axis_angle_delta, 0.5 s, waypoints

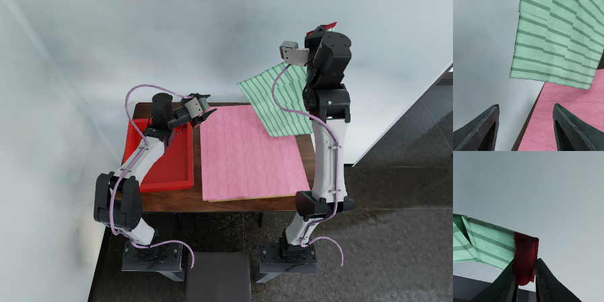R 445 -254 625, 98 -19 5, 3 36 93, 14. L 435 46 356, 57 -82 -7, -73 -47 -50, 48. Camera -169 -3 1009, 53 -1 -85, 1 -100 2

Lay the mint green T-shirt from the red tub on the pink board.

right position: 0.0 0.0 0.0; gripper: 0.0
left position: 8.1 -4.2 0.0; rotation: 0.78 -0.30 -0.54 12.3
